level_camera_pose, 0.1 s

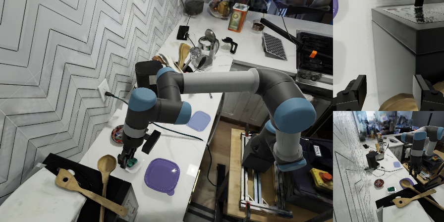R -140 712 342, -26 94 -22, -36 -31 -88, 46. Camera 1093, 1 78 63, 100 -1 0
R465678336474594478464469412046

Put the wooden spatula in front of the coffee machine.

R462674313482595476462471412046
